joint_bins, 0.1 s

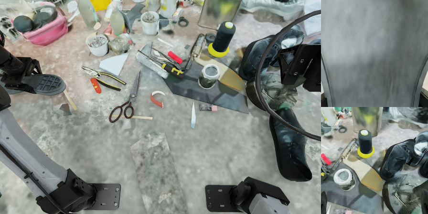R joints -18 51 66 -48 -14 -10, 273 -277 312, 85 -2 -52, -1 -100 2, 98. L joints 35 137 119 -72 0 -53, 380 492 33, 0 -1 -100, 100 -4 0, 73. Camera 56 4 551, 40 1 -92, 1 -100 -1

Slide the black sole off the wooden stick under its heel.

128 128 128 128 128 128 255 132 134 126 129 128 137 175
